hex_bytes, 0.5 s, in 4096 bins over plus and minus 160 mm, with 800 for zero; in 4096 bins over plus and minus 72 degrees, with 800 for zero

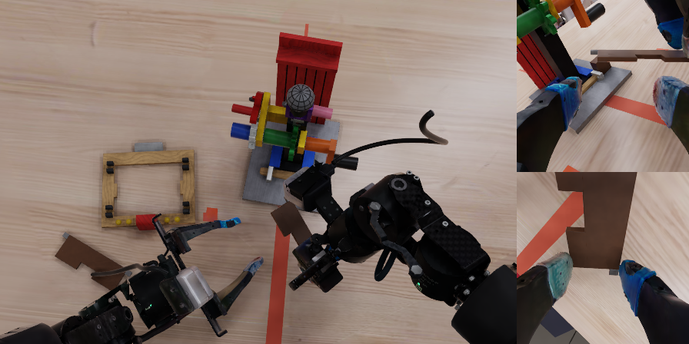R 75 850 177, -29 95 -9, 73 28 62, 34. L -15 827 199, 84 3 53, 49 34 -80, 50. Camera 909, 0 94 33, 100 0 0

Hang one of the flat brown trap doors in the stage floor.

8047FD7FD7FA7FA807FFF8028148F580F7EE80B74F
